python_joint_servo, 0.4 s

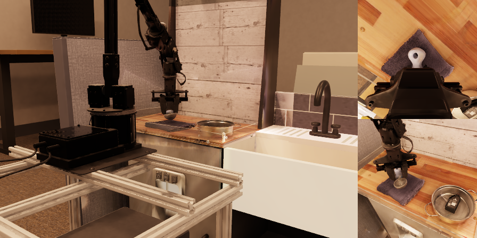R joints 10 3 40 6 42 -31, 260 52 46, 9 5 -99, 62 -79 1, 19. Camera -516 -560 203, 79 59 -18, 60 -80 0
arm.servo_j([0.181, 0.054, 0.692, 0.104, 0.741, -0.536])
arm.gripper.move(0.019)

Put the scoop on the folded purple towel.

arm.servo_j([0.179, 0.097, 0.716, 0.113, 0.691, -0.540])
arm.gripper.move(0.034)
